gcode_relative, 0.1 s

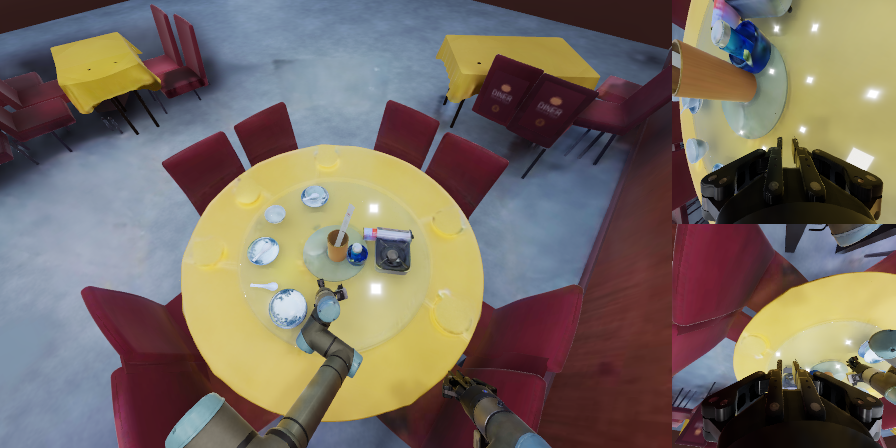R 369 -303 407, 46 1 -89, -1 100 0, 19. L 690 101 108, 50 14 -86, -81 -30 -51, 17. Camera 312 24 1224, 55 3 -83, 5 -100 0

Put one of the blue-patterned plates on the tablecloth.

T1 G91 G1 X0.0 Y0.0 Z0.0 A0.0 B0.0 C0.0 S19.7
T2 G91 G1 X-8.3 Y15.5 Z2.6 A-0.8 B-0.9 C-3.8 S17.8
